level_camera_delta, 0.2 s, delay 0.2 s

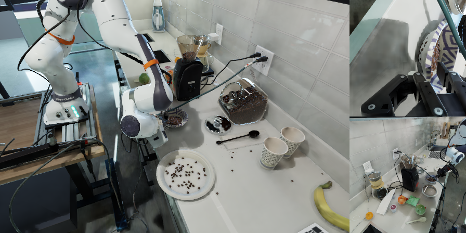R -39 647 715, 30 63 71, 26 -78 57, 29. Camera 686, 0 64 77, 100 0 0

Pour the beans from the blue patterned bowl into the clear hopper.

R505512507496500501501
